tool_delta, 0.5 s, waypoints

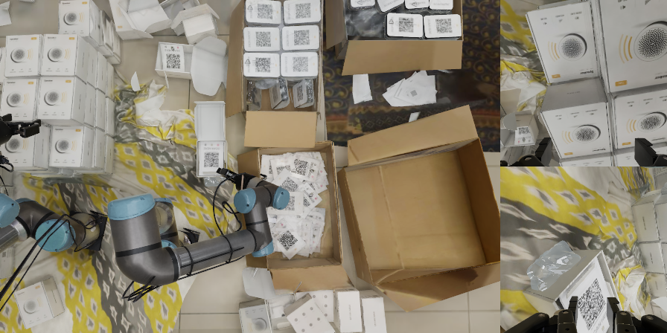R -110 1400 113, -70 63 34, -53 -78 33, 35. L -705 1089 256, 8 87 48, -98 -2 19, 88. Camera 1529, 0 100 10, 100 0 0

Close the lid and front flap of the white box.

R502522483500500500501
